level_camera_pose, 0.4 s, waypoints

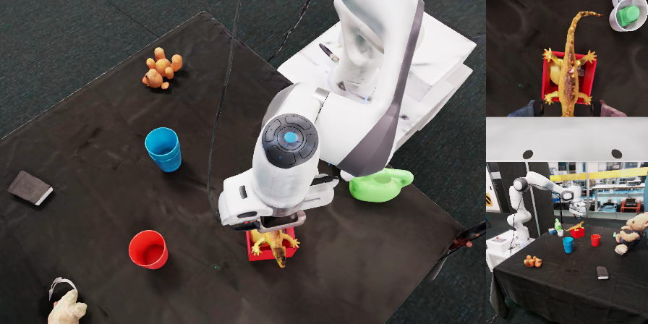R 58 660 224, 0 100 0, 98 0 21, 56. Camera 851, 0 89 45, 100 0 0
R515665306500600500598500521056

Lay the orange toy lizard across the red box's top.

R514666307500600500598500521056
